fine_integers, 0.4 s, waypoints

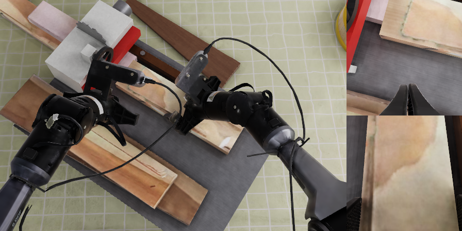R 426 -1 120, 35 55 -76, 84 -54 -1, 74. L 391 134 201, 46 -17 -87, -33 -94 0, 0. Camera 88 11 934, 36 0 -93, 0 -100 0
42567,-109,12041,-23455,-12765,-8585,7396,39065,13416,20094,29132,-4942,7629,0

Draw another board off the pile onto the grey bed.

42834,677,11936,-23437,-12672,-8520,5834,39685,12803,19995,29270,-5051,7496,0
